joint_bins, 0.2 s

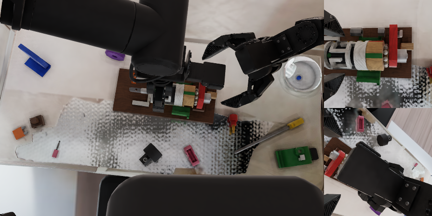R joints -122 -30 160 -106 -53 -22 24, 356 -51 160, -19 58 -79, 88 46 14, 100. L joints 82 162 62 -108 82 65 -1, 341 57 73, 1 1 -100, -100 2 -1, 70. Camera 135 36 855, 21 2 -98, 9 -100 0

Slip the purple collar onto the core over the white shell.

128 128 128 128 128 128 128 237 127 128 128 127 128 128 127 165
